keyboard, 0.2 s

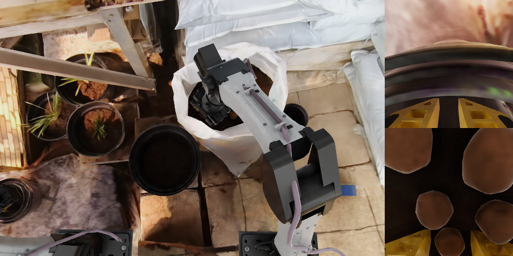R 33 698 203, -19 98 -6, 64 8 -76, 34. L -612 863 -51, 1 100 -1, 78 0 62, 16. Camera 881, -1 97 22, 100 1 0

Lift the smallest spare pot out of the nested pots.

R> r1 w1 x1 L> x1
